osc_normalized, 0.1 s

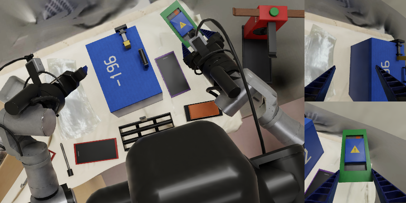R 441 -225 144, 84 15 -52, 32 -91 26, 70. L 431 167 160, 56 -36 -75, 11 -86 49, 91. Camera 125 9 1110, 16 -5 -99, -30 -95 0

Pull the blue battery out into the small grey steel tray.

[0.036, 0.079, 0.054, -0.024, -0.029, 0.061, 0.44, -0.005, -0.016, 0.031, -0.040, 0.044, 0.027, -0.62]
